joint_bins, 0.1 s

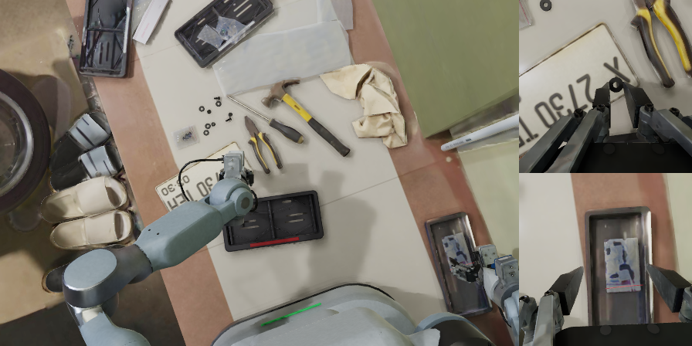R joints -137 67 62 103 30 -21 -20, 2 -495 109, 33 -4 -94, -12 -99 0, 75. L joints 8 -69 77 -79 -111 18 -45, 442 -2 61, 30 -11 -95, -35 -94 0, 17. Camera 279 -23 1435, 10 -2 -99, -35 -94 -1

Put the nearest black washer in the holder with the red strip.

128 128 128 128 128 128 128 188 130 131 129 119 129 123 122 23
